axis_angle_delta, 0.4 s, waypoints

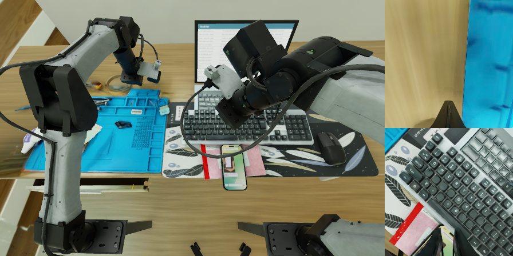R 293 -75 179, 29 28 -92, 70 -72 0, 12. L 524 224 34, 14 0 -99, -99 7 -14, 0. Camera 55 0 564, 45 2 -89, 1 -100 -1

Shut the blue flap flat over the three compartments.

right gripper: 1.2
left position: 0.0 -0.1 -2.1; rotation: -0.47 -0.71 -0.52 0.8; gripper: 0.1
